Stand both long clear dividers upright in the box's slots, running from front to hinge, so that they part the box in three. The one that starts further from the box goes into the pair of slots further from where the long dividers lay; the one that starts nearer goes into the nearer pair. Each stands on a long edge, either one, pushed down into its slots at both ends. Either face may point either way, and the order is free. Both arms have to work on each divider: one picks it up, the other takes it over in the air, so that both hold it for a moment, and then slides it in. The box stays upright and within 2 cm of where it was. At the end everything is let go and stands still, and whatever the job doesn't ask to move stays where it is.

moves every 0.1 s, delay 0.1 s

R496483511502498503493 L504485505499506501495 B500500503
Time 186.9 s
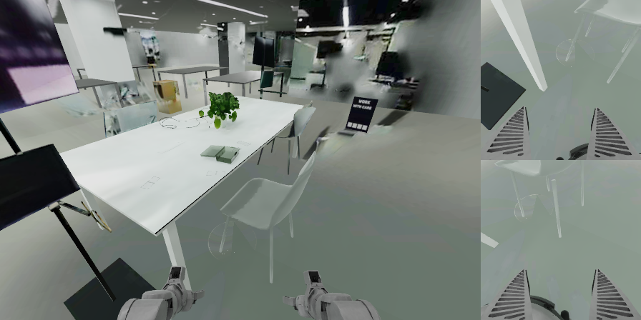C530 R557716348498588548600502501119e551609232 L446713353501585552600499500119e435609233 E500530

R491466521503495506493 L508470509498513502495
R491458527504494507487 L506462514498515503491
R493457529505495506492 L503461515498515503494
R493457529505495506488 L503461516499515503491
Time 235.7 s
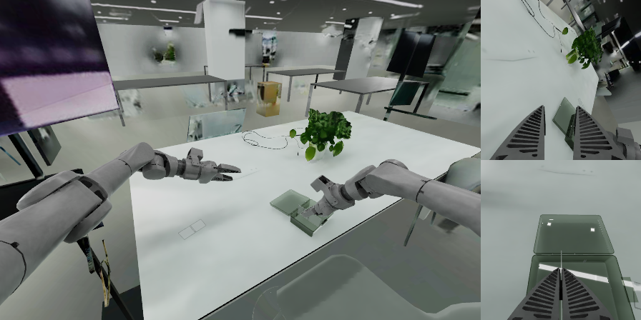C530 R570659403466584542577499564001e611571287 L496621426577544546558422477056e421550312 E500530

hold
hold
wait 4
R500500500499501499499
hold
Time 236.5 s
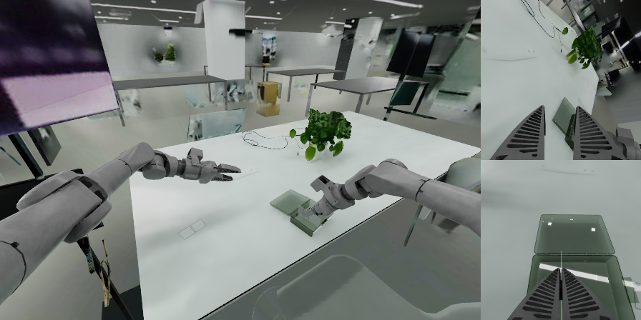C530 R569659402467585541577499564001e610571287 L496621426577544546558422477056e421550312 E500530

R499500500
hold
hold
hold
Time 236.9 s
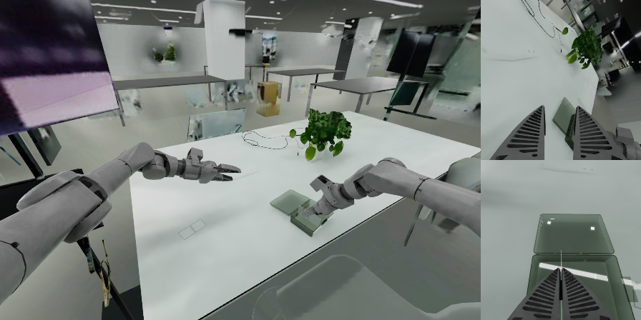C530 R570659402467585541577499563001e610571288 L496621426577544546558422477056e421550312 E500530

R499501499499500500499
R498501499
R498501499499501499499
hold
R498499501
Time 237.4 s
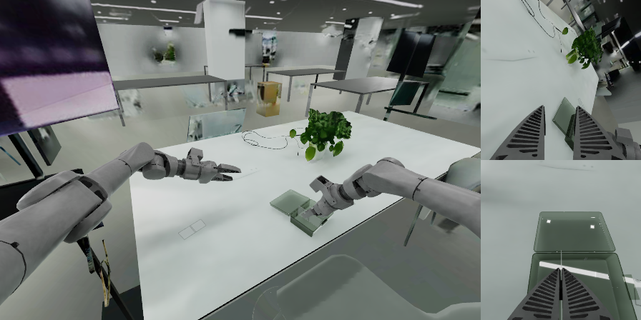C530 R570660401469586540578499563001e610571288 L496621426577544546558422477056e421550312 E500530

R498498502
R498498501
hold
hold
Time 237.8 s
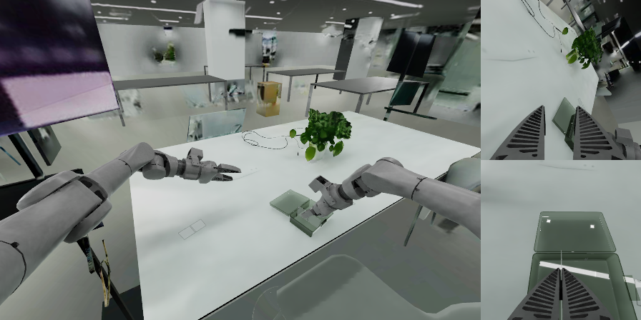C530 R569660402469586540578499563001e610571288 L496621426577544546558422477056e421550312 E500530

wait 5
R501502500
R501503500
R501503500
R501504500
R500505500
R500506500501500501499
R500506499
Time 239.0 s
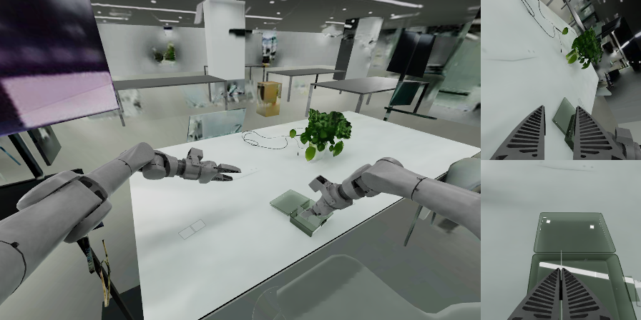C530 R569660402468586541578499563001e609572288 L496621426577544546558422477056e421550312 E500530

R501506498
R500504499
R500504500
R500503500
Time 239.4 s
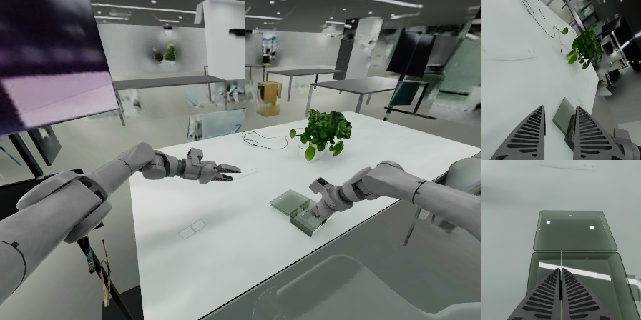C530 R569662402468585541578499563001e610572287 L496621426577544546558422477056e421550312 E500530

R500504500
R500504500
R500505499
R501505499
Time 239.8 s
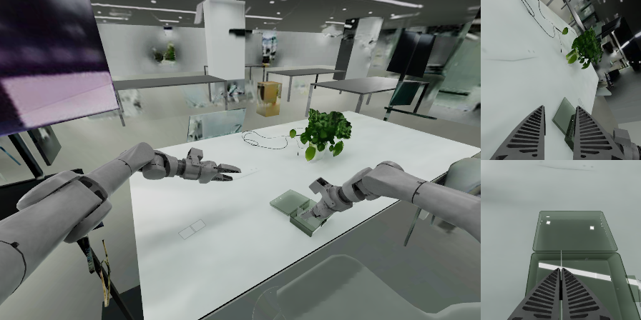C530 R569662402468585542578499562001e609572287 L496621426577544546558422477056e421550312 E500530

R501506499
R501506499
R500507498
R501507498
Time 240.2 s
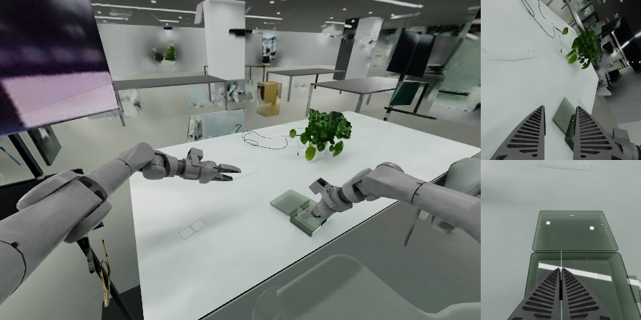C530 R569662402468585542578499562001e609573287 L496621426577544546558422477056e421550312 E500530

R501507498
R501507498
R501507498
R501507498
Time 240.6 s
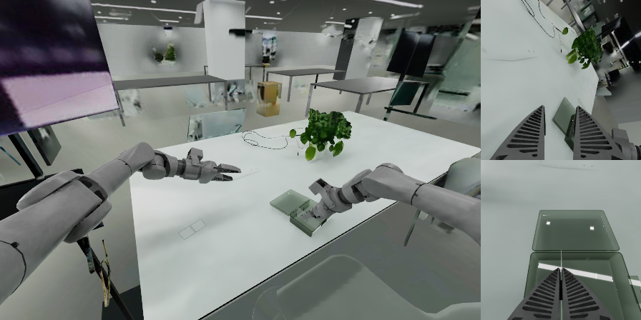C530 R569663402468585542578499562001e609573287 L496621426577544546558422477056e421550312 E500530

R501506497
R501506497
R501505497
R501505498
R501504498
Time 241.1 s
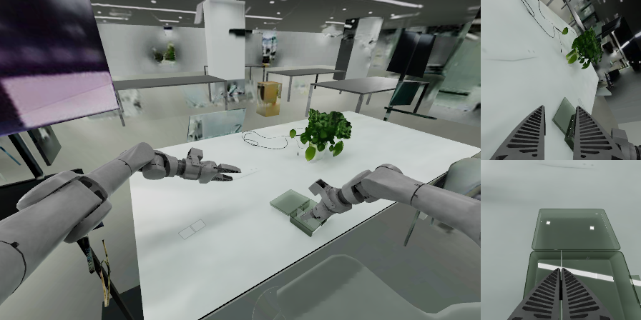C530 R569664402468585542578499562001e609573287 L496621426577544546558422477056e421550312 E500530

R501503498
R501503498
R501503498
R501503498500500500514
R501503498500500500511
R500503498500500500509
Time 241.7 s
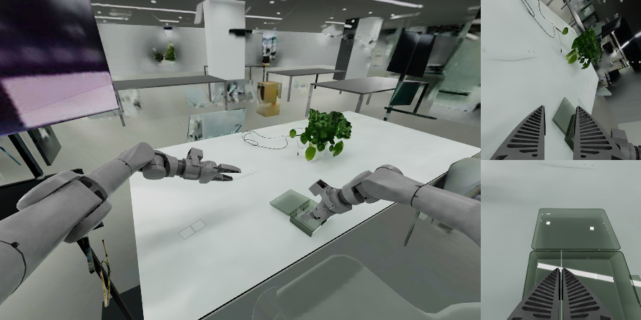C530 R569664402468585542578499562007e609573287 L496621426577544546558422477056e421550312 E500530

R499500501
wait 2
R501494499
R501489498
R503478497500500500513
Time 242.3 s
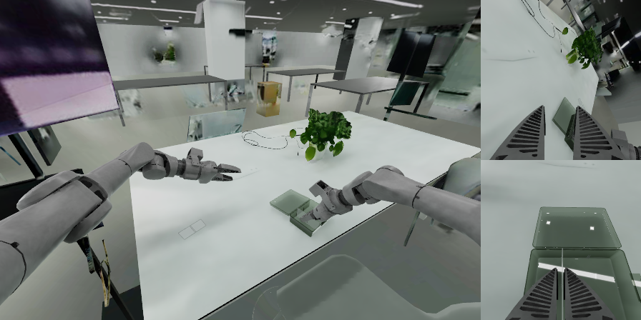C530 R569664401468585542578499563011e610573286 L496621426577544546558422477056e421550312 E500530

R505468497500500500513
R507460497500500500507
R507457496
R504472499
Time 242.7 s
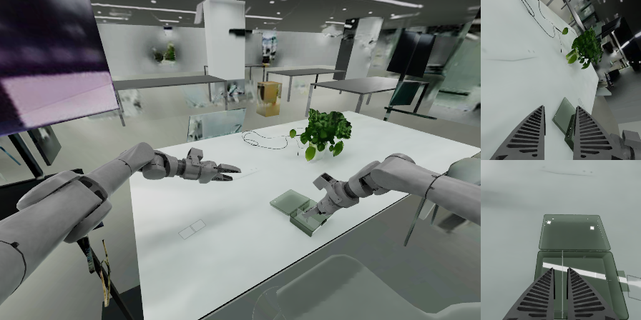C530 R571653399468585541578499563023e614569285 L496621426577544546558422477056e421550312 E500530

R502488501
R500496500
R499497501
R498497501
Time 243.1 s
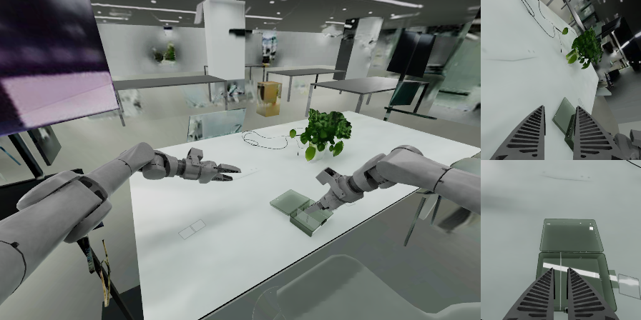C530 R572648398468585541578499563023e616566285 L496621426577544546558422477056e421550312 E500530

R498497501
R499497501
hold
hold
hold
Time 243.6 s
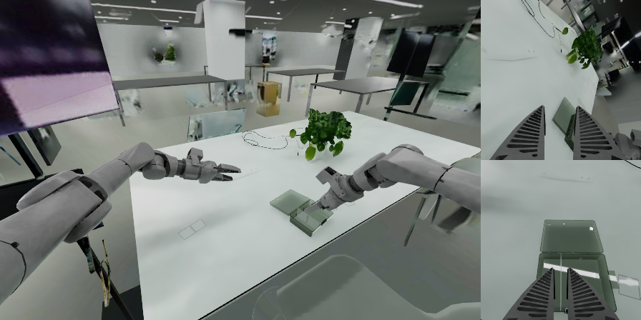C530 R572647398468585541578499563023e616566285 L496621426577544546558422477056e421549312 E500530

hold
L501502499500501501500e503497502
L504506494500504504500e504495504
L507507490501507508500e505491505
L510514482501511513500e506488506
L507518478502514516500e506485506
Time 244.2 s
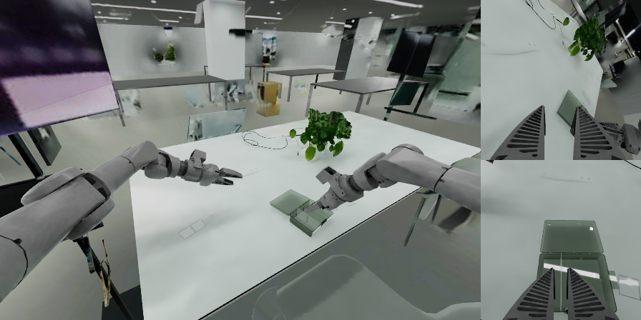C530 R572647398468585541578499563023e616566285 L497627422576551540563427473056e423548313 E500530

L501524473502516519500e507483507
L493528470502517522500e506481506
L480529471502517524500e505480506
L468530471501517525500e506480505
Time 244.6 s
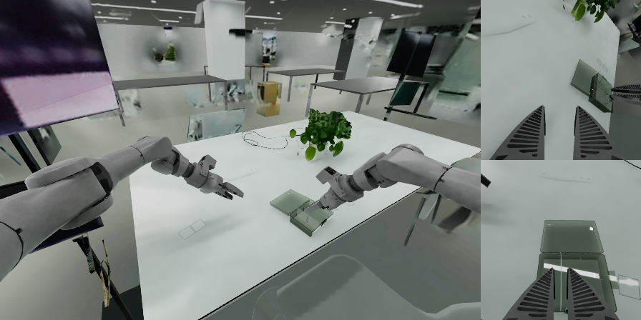C530 R572647398468585541578499563023e616566285 L496641408565572523573448456056e426542316 E500530

L455531472500516526500e507480505
L446528473499515526500e506481504
L438522476499514526500e505482503
L434517478498513524500e503484502
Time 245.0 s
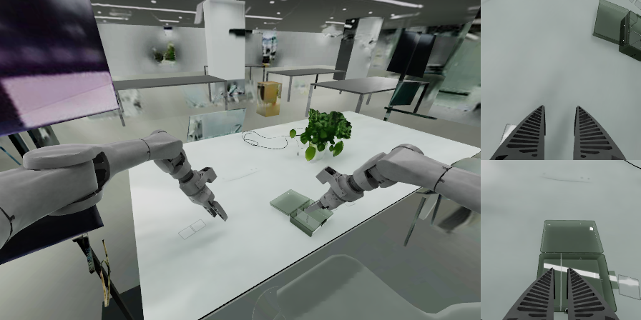C530 R572647398468585541578499563023e616566285 L476656394537592509576475440056e429535317 E500530

L433511482498511522500e502486502
L438506484498508519500e501487501
L447502488498506515500e501489501
L459498494499505511500e501492501
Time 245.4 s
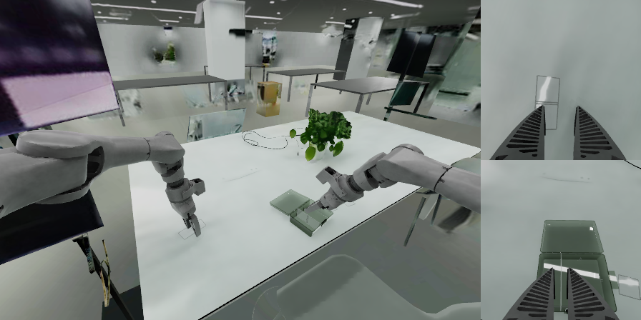C530 R572647398468585541578499563023e616566285 L450663384509600501571494430056e430530318 E500530

L476497498499503507500e501495500
L490497501500501503500e501498500
L498499501
hold
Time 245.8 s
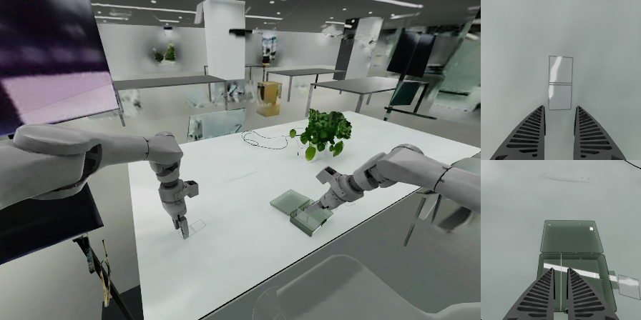C530 R572647398468585541578499563023e616566285 L441663383500600499569499427056e430529318 E500530

L500498502
L500498502
hold
hold
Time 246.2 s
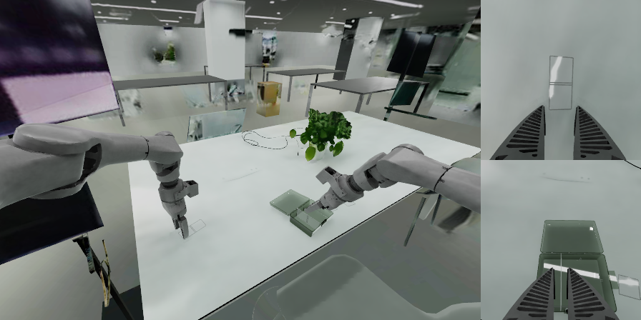C530 R572647398468585541578499563023e616566285 L441662383500600499569500427056e430528318 E500530

hold
L501501501
L502502501
L502503501
L502504501
L501505500
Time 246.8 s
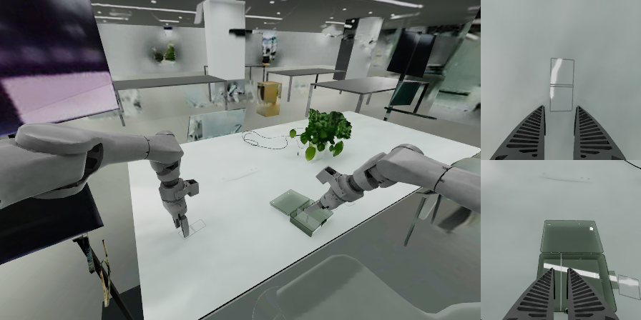C530 R572647398468585541578499563023e616566285 L441662384500600500569500428056e431528318 E500530

L500505500
L500505501
L500505501
L499505501500502501500
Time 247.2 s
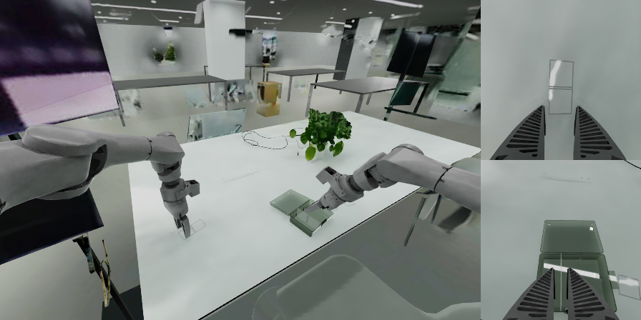C530 R572647398468585541578499563023e616566285 L443663384501600500569499428056e432529319 E500530

L498505501
L498505500
L498505500
L497505500
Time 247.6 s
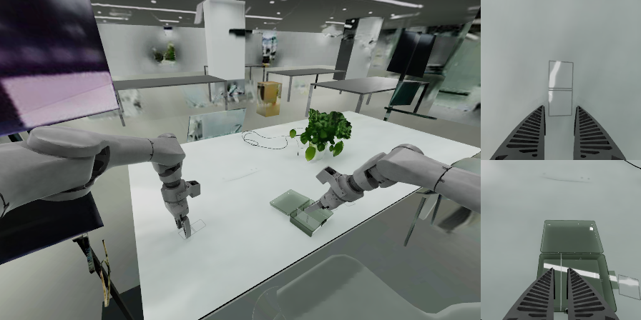C530 R572647398468585541578499563023e616566285 L443664384501600500568499427056e433530319 E500530

L497505500
L497505499
L498504499
L498503500
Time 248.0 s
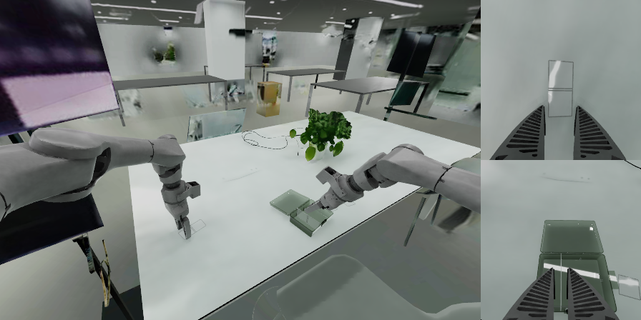C530 R572647398468585541578499563023e616566285 L443665384501600499568499427056e433531319 E500530

L497503501
L497504501
L498504500
L499504499
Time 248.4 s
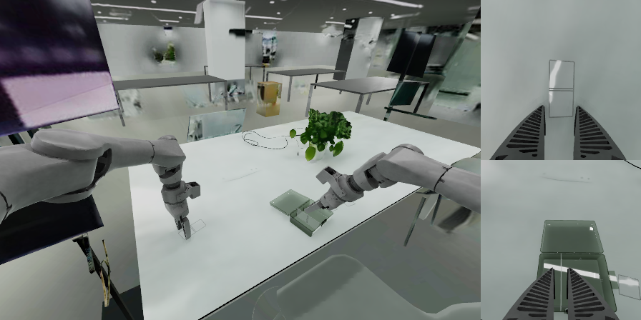C530 R572647398468585541578499563023e616566285 L442666385501600500568499427056e434531319 E500530

L498503500
L498503500e505499501
L498503500e505499501
L500500500
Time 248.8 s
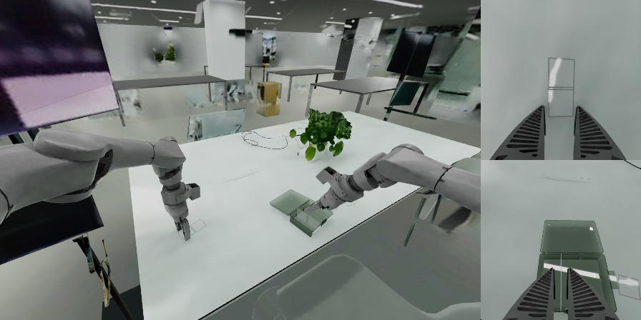C530 R572647399468585541578499563023e616566285 L442667384500600499568499427056e434531319 E500530

L500500500
L500499500
hold
L500501500
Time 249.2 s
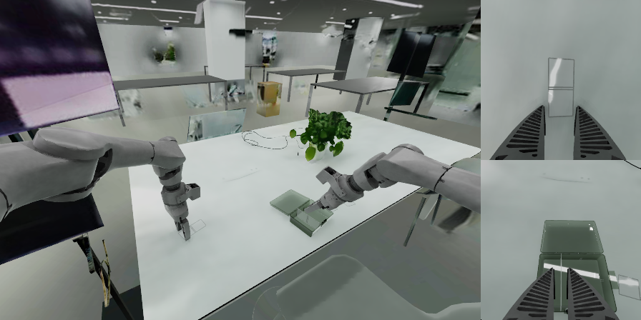C530 R572647399468585541578499563023e616566285 L442667384500600500568500426056e435531319 E500530

L500503500
L500503500500500500495
L500502499500500500495
L500502499500500500495
L500501499500500500495
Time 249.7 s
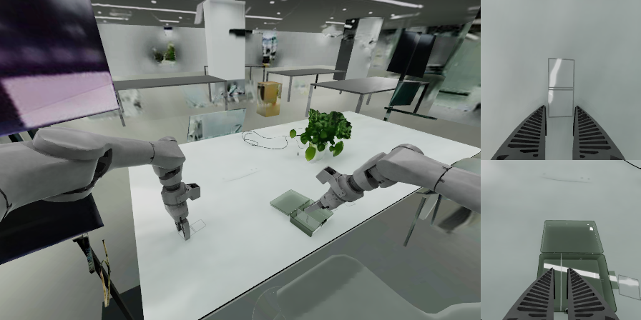C530 R572647399468585541578499563023e616566285 L442667384500600500568500426052e434531319 E500530

L499501500500500500495
L499501500500499500495
L499499500500499500495e504503501
L499499500499500500495
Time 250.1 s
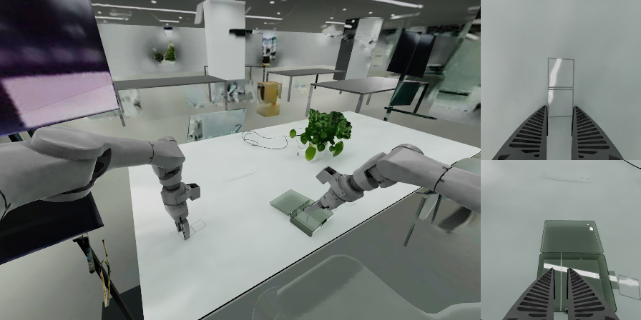C530 R572647399468585541578499563023e616566285 L442667384500600500568500426045e434531319 E500530

L500499501500500500495e503504501
L501500502
L498501500e501504501
L498500499499500501509
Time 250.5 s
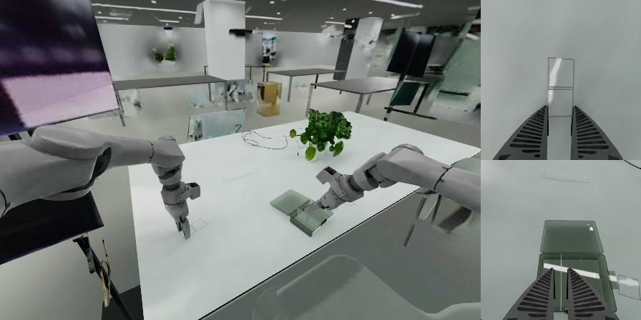C530 R572647399468585541578499563023e616566285 L442666384501600500568499427044e434530319 E500530

L499499499e500500500
L500497501
L498500498
L498500499
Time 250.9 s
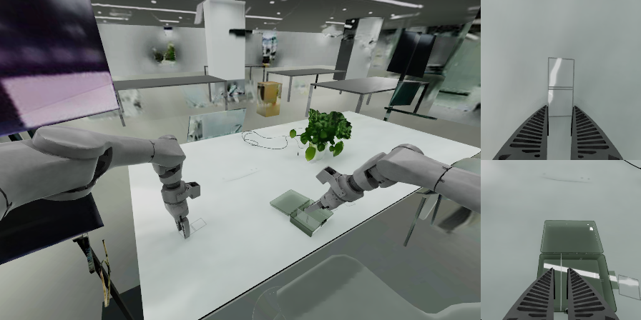C530 R572647399468585541578499563023e616566285 L442665384500600499568499427044e435530319 E500530

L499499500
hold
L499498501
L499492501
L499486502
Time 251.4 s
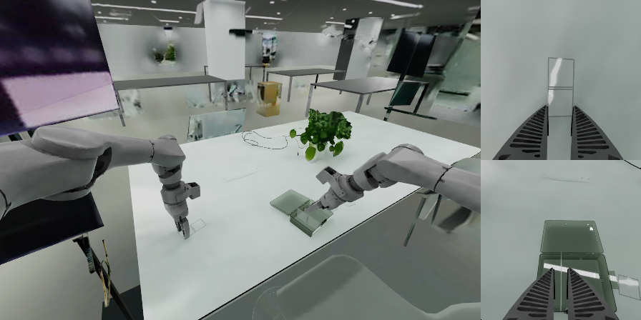C530 R572647399468585541578499563023e616566285 L442665383500600498568499427044e434529319 E500530

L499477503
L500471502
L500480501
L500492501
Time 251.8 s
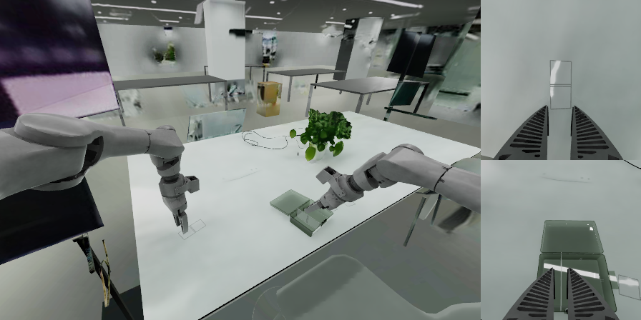C530 R572647399468585541578499563023e616566285 L442657384500600499568499426043e432525318 E500530

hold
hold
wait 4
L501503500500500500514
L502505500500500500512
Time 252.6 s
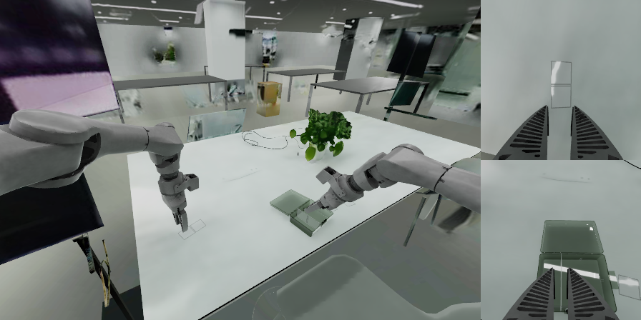C530 R572647399468585541578499563023e616566285 L442656384500600499568499427046e431524318 E500530

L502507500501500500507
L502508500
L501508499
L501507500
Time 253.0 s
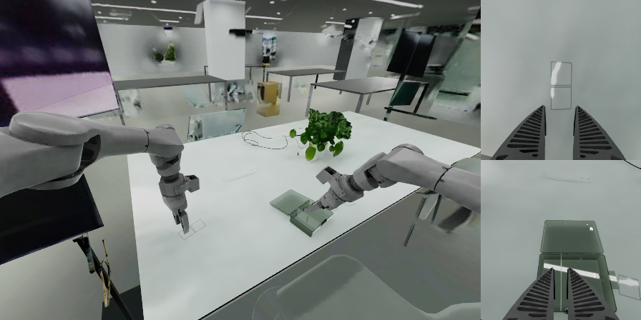C530 R572647399468585541578499563023e616566285 L442657384500600500568500427054e431524318 E500530

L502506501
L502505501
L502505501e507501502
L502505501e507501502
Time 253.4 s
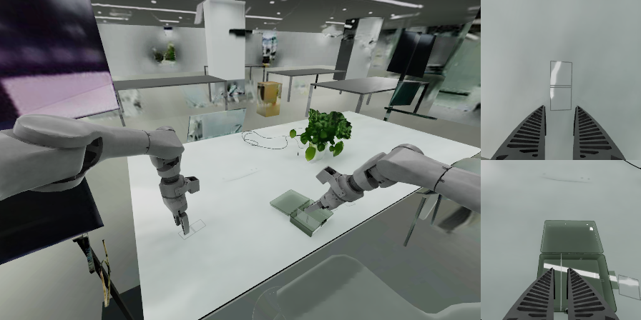C530 R572647399468585541578499563023e616566285 L442659384500600499568499427054e432525318 E500530

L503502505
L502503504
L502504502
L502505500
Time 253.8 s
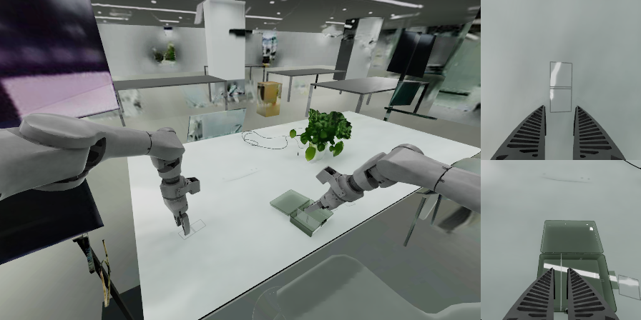C530 R572647399468585541578499563023e616566285 L442660384500600500568500427054e433526319 E500530

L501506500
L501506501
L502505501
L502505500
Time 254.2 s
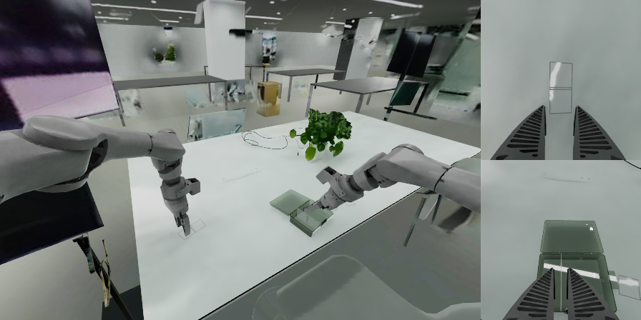C530 R572647399468585541578499563023e616566285 L443661385500600500568500427054e434526319 E500530

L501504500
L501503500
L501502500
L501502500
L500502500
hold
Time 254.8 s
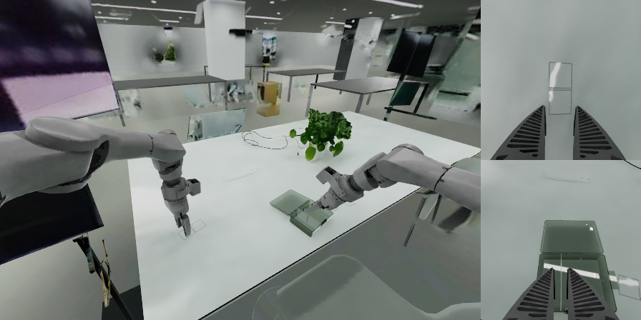C530 R572647399468585541578499563023e616566285 L443662384500600500568500427054e434527319 E500530

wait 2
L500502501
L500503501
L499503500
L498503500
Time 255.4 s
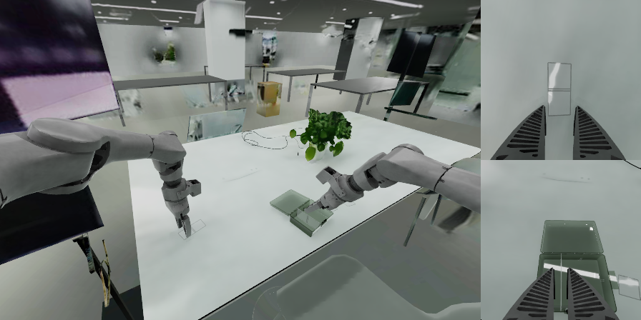C530 R572647399468585541578499563023e616566285 L443663384500600500568500427054e434528319 E500530

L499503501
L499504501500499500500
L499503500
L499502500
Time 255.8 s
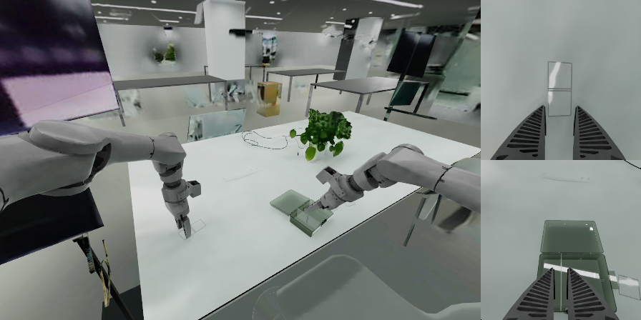C530 R572647399468585541578499563023e616566285 L443664384500600500568500427054e435528319 E500530

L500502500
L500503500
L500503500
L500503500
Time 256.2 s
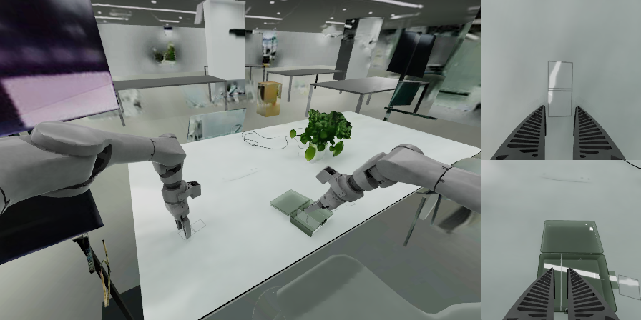C530 R572647399468585541578499563023e616566285 L443665384500600500568500427054e435529319 E500530

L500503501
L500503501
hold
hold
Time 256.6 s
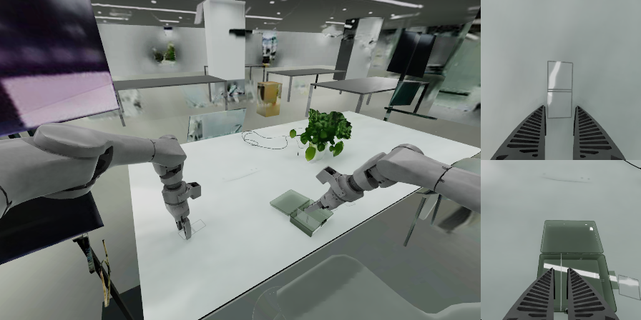C530 R572647399468585541578499563023e616566285 L443666384500600500569500427054e435530319 E500530

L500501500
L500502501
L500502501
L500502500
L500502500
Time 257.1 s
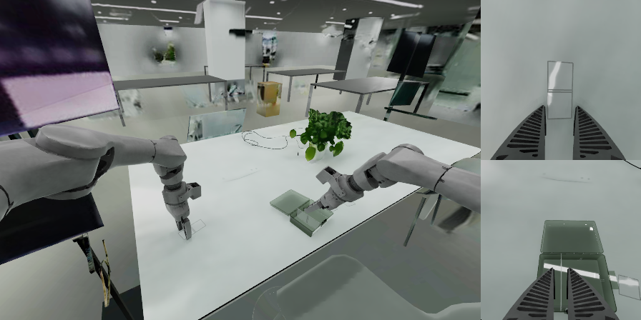C530 R572647399468585541578499563023e616566285 L443666384500600500569500427054e436530319 E500530

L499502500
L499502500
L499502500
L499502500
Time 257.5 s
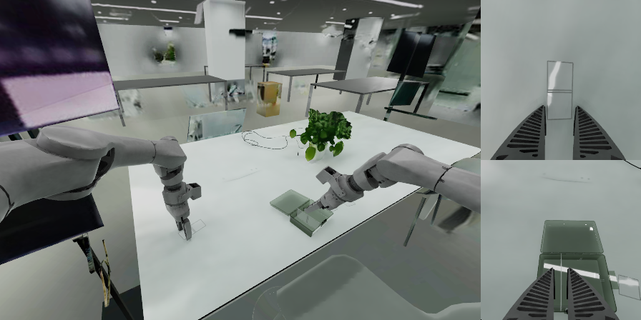C530 R572647399468585541578499563023e616566285 L443667384500600500569500427054e436531319 E500530

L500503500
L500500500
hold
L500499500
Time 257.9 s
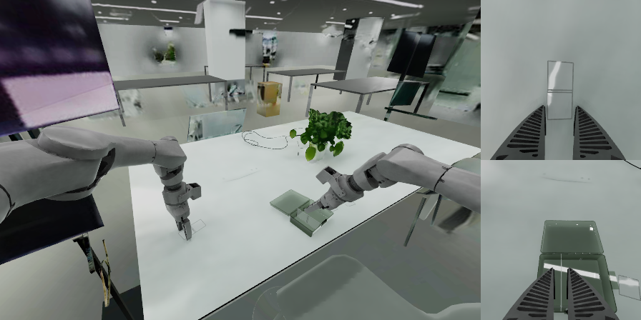C530 R572647399468585541578499563023e616566285 L443667385500600500569500427054e436531319 E500530

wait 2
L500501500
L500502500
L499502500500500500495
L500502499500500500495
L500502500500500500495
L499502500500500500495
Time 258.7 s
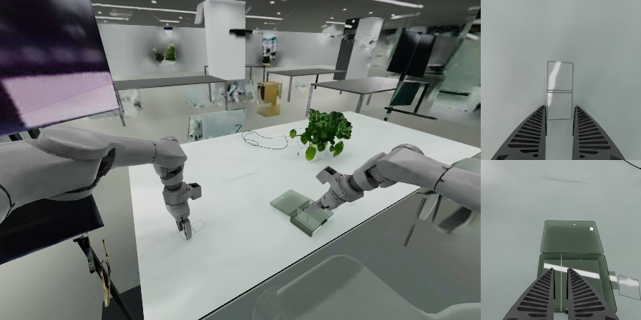C530 R572647399468585541578499563023e616566285 L443667385501600500569500427051e436531319 E500530

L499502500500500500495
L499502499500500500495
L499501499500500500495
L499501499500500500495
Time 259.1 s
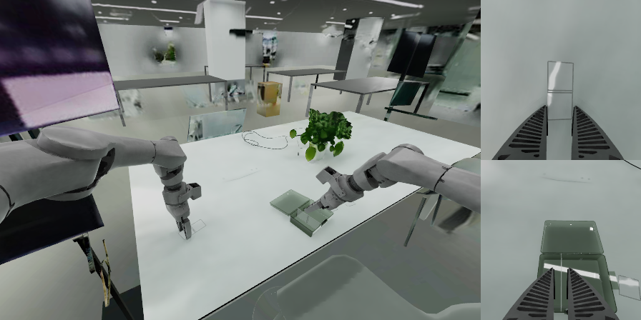C530 R572647399468585541578499563023e616566285 L443667385501600500568500427046e436531319 E500530

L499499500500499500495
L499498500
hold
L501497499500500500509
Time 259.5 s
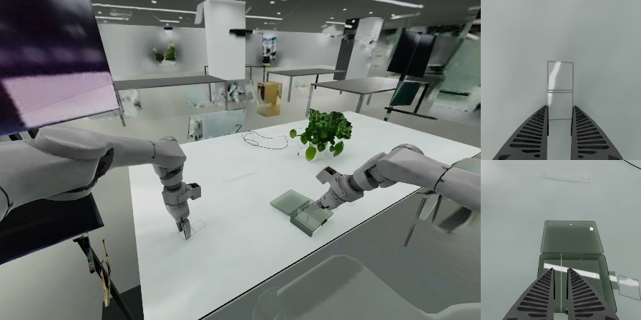C530 R572647399468585541578499563023e616566285 L443667384500600500569500427044e435530319 E500530

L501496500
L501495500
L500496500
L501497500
